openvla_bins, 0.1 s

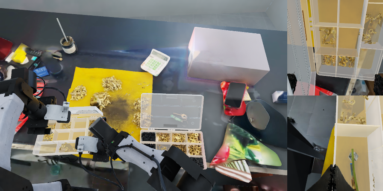R -215 233 723, -66 41 63, -5 -86 50, 2. L -353 95 667, -4 43 90, 5 90 -43, 90. Camera 800, 2 -49 -87

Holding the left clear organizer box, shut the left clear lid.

128 128 128 128 128 128 0 128 130 128 128 128 128 246
